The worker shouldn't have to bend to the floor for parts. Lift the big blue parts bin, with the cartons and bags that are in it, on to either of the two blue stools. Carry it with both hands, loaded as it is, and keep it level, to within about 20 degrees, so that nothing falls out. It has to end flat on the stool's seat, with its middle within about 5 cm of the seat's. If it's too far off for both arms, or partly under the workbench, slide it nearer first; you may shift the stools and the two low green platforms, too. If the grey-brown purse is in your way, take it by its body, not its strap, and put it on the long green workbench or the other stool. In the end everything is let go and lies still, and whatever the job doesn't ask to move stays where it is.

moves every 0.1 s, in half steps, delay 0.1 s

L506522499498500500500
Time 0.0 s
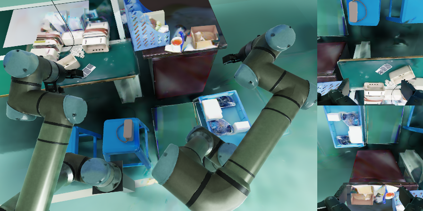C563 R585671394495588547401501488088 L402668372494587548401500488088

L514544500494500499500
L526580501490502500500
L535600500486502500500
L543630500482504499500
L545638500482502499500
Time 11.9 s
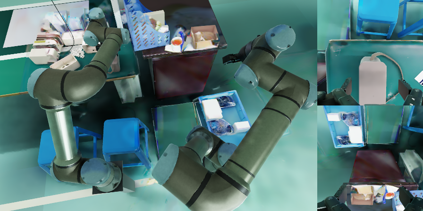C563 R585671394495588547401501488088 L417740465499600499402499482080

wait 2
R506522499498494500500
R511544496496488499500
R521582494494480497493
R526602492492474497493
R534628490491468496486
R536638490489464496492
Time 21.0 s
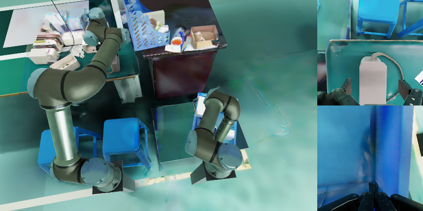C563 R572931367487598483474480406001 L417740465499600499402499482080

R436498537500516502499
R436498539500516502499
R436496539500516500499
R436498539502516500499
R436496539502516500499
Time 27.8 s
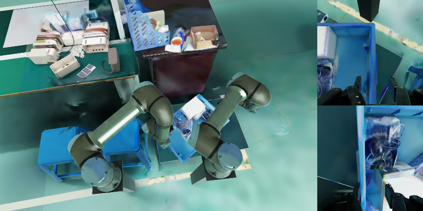C563 R637890456465593507425476438047 L513880371518596479423501436049

R542500516 L506572489
R519502505 L501536494
R510502502 L499516496
hold
hold
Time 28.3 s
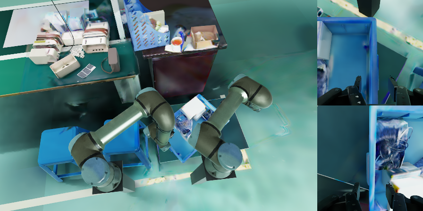C563 R644889459464593508425476438048 L514891370518596479423501436049

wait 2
R490522500 L501522494
R481542503 L504544491
R466574508 L509582483
R455592510 L510600479
R453600512 L510606477
R455594510 L508598479
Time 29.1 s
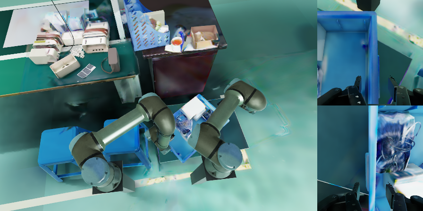C563 R637905460464593508425476438048 L516908366518596479423501436049

R466576508 L509580481
R469566505 L509570483
R475558506 L509560485
R475560506 L509562485
R479552506 L508556487
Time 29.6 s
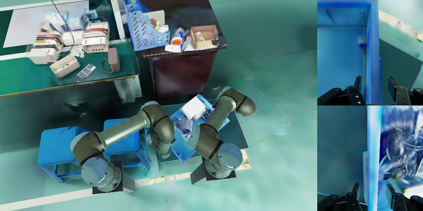C563 R631920462464593508425476438048 L518922363518596479423501436049

R481546505 L508550489
R483534503500500500494 L506538491500498500493
R486530501500500500494 L503530492500498500493
R492516501500500500495 L501516496500498500493
R496508501 L500508498
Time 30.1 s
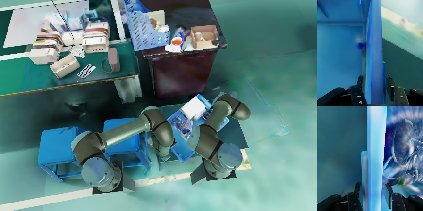C563 R627928462464593508425477438043 L520931361519596479424501435042

hold
hold
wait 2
R498498500500500500488 L500502500500500500488
R498498498500500500488 L500500500500500500488
R498494498500500500472 L500496500500500500473
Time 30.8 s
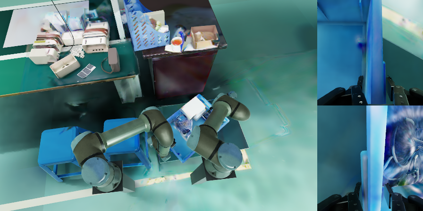C563 R627929462464593508425476438037 L520932361519596479424501435036

R503488505500500500483 L500492500500500500484
R503480505500500500470 L502484502500500500471
R503476507502500500479 L506478503500500500477
R505458507502500498479 L507462505500500498477
R505448509502500498479 L507450505500500498477
